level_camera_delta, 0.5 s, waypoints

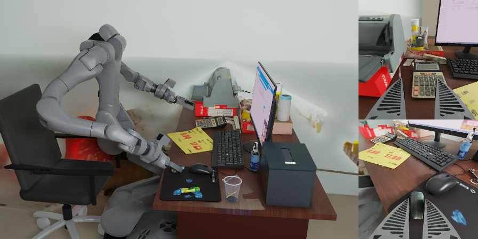R -11 788 1507, 55 64 53, 70 0 -72, 35. L 73 694 2151, 90 44 0, 0 0 -100, 79. Camera 810, 0 34 94, 100 0 0

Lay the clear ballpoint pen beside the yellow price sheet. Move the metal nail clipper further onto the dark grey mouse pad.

R496475492500500500517 L525537560505485500442
